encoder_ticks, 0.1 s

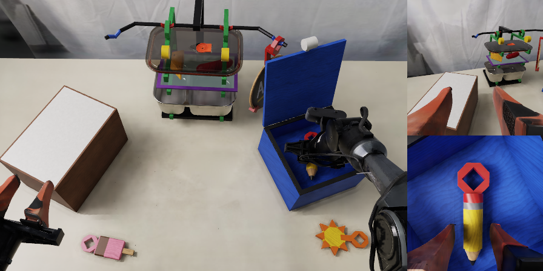R joints 3 102 -61 -1 40 13, 362 -286 83, 24 -3 -97, -17 -99 -1, 45. L joints -10 18 -28 4 26 -4, 192 254 320, 97 -18 -18, -19 -98 -3, 49. Camera -20 -20 849, 50 0 -86, 1 -100 0
2077,3211,1357,2035,2505,2194,45,1939,2253,1725,2098,2342,1999,49

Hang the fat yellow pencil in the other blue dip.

2071,3227,1363,2043,2485,2184,46,1939,2253,1725,2098,2342,1999,50
